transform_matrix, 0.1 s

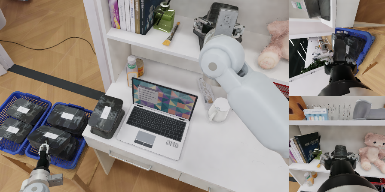R 749 -115 537, 94 1 -34, 1 -100 0, 102. L 369 496 -1, 80 43 -41, -45 -2 -89, 49. Camera 87 -55 1003, 55 16 -82, 27 -96 0
right matrix: 0.335 0.010 0.942 0.749 0.006 -1.000 0.008 -0.115 0.942 0.003 -0.335 0.537; gripper: 0.102
left matrix: 0.398 -0.449 0.800 0.369 -0.900 -0.024 0.435 0.496 -0.177 -0.893 -0.414 -0.001; gripper: 0.049

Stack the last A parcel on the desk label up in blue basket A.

right matrix: 0.351 -0.017 0.936 0.759 0.004 -1.000 -0.020 -0.119 0.936 0.010 -0.351 0.536
left matrix: 0.413 -0.457 0.787 0.369 -0.888 -0.011 0.460 0.497 -0.202 -0.889 -0.410 -0.011; gripper: 0.006
